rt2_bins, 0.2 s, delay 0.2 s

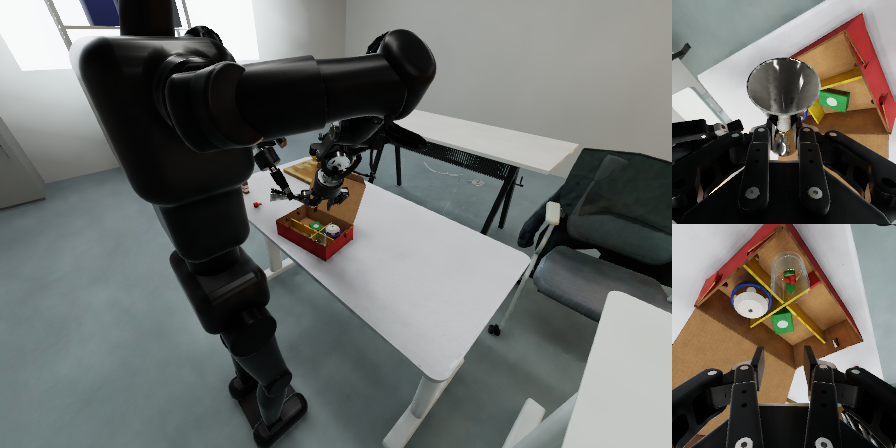R 317 -39 164, 21 47 -86, -88 48 5, 39. L 284 87 162, 12 -66 -74, 45 70 -55, 22. Camera -128 -590 602, 55 60 -58, 74 -67 1

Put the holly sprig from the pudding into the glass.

0 137 124 147 136 126 129 139 127 123 126 135 121 108 255
